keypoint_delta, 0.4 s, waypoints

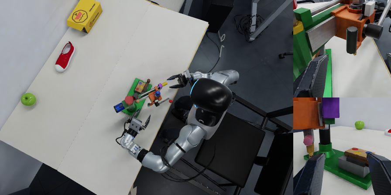R 132 1052 341, -94 -21 -28, -29 2 96, 40. L -12 1001 161, 50 18 85, 86 1 -51, 58. Camera 1159, 0 97 24, 100 0 0

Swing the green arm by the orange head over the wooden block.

R500500500501500496499500505 L504521507503474504494472506
